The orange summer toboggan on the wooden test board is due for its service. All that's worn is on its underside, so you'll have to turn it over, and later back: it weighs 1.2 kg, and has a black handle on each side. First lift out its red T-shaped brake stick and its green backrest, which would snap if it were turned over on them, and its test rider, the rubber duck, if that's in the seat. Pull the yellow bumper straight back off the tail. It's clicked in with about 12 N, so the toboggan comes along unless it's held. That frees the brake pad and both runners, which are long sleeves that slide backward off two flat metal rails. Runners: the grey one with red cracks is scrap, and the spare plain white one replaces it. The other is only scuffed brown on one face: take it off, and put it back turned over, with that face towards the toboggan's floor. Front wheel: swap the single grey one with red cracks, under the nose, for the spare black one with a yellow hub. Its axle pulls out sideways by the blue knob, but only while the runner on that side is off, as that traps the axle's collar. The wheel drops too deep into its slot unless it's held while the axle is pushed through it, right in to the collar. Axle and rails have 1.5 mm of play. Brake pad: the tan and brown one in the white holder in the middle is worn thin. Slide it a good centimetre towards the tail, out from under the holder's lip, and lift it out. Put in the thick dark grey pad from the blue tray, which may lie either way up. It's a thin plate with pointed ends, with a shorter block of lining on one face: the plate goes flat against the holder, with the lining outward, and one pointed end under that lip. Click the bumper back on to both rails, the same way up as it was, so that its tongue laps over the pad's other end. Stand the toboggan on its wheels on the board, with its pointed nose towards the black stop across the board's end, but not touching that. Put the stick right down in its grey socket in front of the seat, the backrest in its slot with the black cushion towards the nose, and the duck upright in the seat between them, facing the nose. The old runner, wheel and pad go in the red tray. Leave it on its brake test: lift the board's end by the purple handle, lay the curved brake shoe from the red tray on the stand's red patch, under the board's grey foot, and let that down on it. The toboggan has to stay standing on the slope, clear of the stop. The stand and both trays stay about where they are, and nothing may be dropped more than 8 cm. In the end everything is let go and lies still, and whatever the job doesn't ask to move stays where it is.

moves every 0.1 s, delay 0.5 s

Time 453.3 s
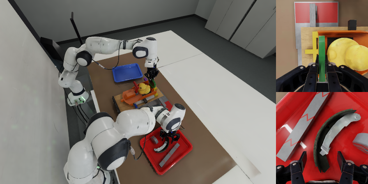C553 R557736301490593465404501530066e471615277 L533684413510597479409500458013e407626432

R494503502503500500500 L498503500
R494503502503500500500 L498503500
R494503502503500500500 L498503500
R494503502503500500500 L497503500
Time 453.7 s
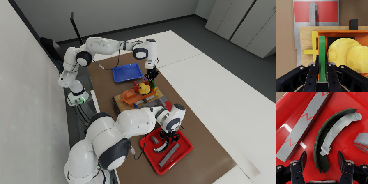C553 R558736301490593465404501530066e471616277 L534686413509597479410499457013e407626432

R494503502 L498502500
R494501502 L498502500
R494499502 L498502500
R495498502 L498502500
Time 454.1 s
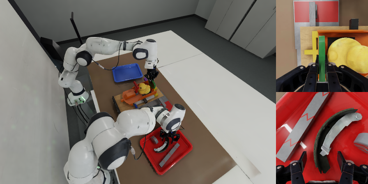C553 R558736301490593465404501530066e471616277 L534686413510597479409500458013e407625432

R495497503 L498502500
R495497503 L498502500
R495497503 L498502500
R495497503 L498501500
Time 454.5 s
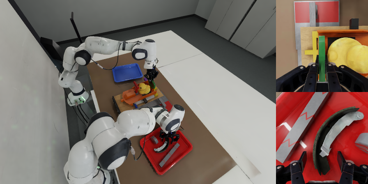C553 R557738301491593465404501529066e471616277 L533686413511597479409502458013e406624433

R496497503 L498500500
R496497502 L498500500500500500529
R497497501 L498500500500500500529
R497498500 L498500500500500500529
R497498500 L498499500500500500518
R498499500 L497497500500500501506
R498499501 L497495499
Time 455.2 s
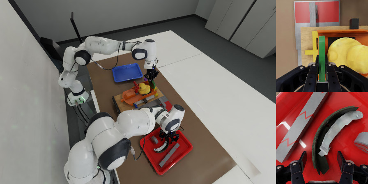C553 R557738302490593466404501529066e471615277 L533686413512597479409502458013e405624433

R498499501 L497495499
R498499501 L497495499
R498499501 L497496500
R498499500 L497496500
